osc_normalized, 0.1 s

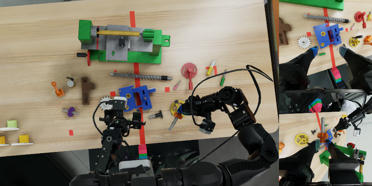R 204 -149 164, -15 76 -63, 21 65 73, 15. L 229 38 102, 48 -28 -83, -19 -96 21, 64. Camera 175 0 1470, 8 -1 -100, -9 -100 0

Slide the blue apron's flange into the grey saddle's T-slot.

[0.000, 0.000, 0.000, 0.004, 0.001, -0.002, 1.00, 0.013, -0.007, -0.001, 0.002, 0.010, 0.025, -0.37]
